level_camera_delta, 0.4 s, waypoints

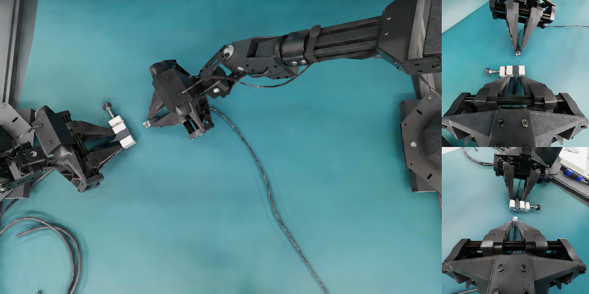R -133 640 188, -75 57 -33, -51 -18 84, 13. L -221 655 146, 69 59 42, 51 0 -86, 29. Camera 674, 0 98 20, 100 0 0

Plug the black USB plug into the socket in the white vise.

R491497502499501501487 L500500500500500500499
